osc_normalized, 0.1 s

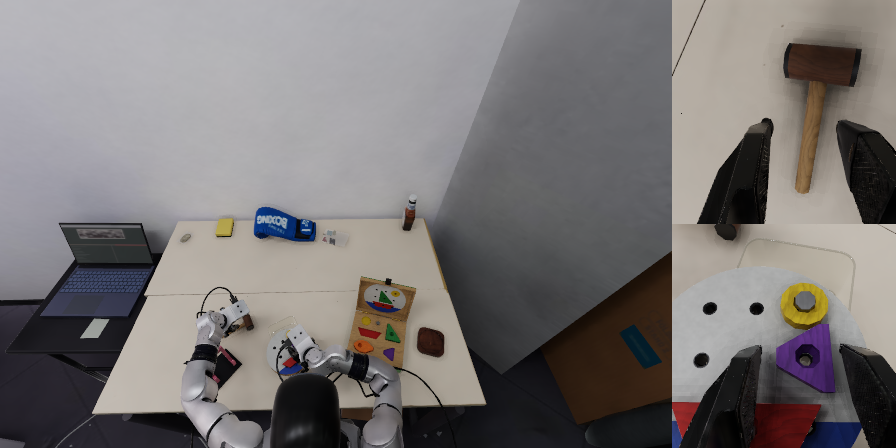R 296 73 90, 59 49 -64, 64 -77 1, 45. L 382 296 70, 43 -11 -90, -77 -56 -30, 35. Camera -62 -44 1023, 69 -2 -73, -3 -100 0

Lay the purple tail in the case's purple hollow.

[0.002, -0.004, -0.001, 0.005, -0.001, 0.001, -0.11, 0.000, 0.000, 0.000, 0.000, 0.000, 0.000, 0.12]
